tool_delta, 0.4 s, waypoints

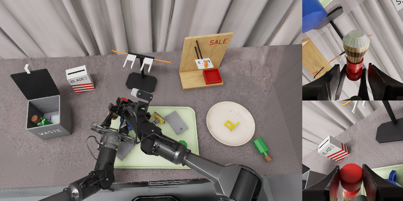R -112 676 345, -45 44 77, 76 65 7, 33. L -134 697 299, 15 7 99, -81 -57 17, 44. Camera 848, -2 89 46, 100 2 0

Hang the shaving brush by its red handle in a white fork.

R532514511493509472489 L501502487500501501501
